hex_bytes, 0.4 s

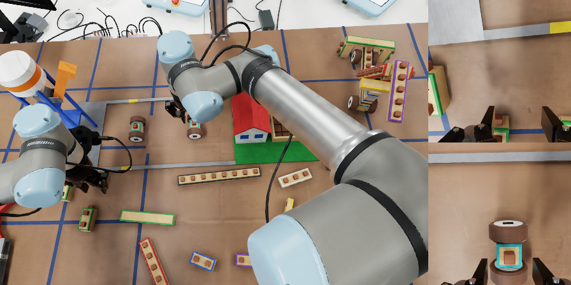R -106 754 419, 0 100 0, 100 0 3, 48. L -383 766 202, -2 98 -18, 100 1 -6, 51. Camera 828, -5 91 41, 100 5 0

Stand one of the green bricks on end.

80080080080080080072B7617AE81D7FB6FC82169E
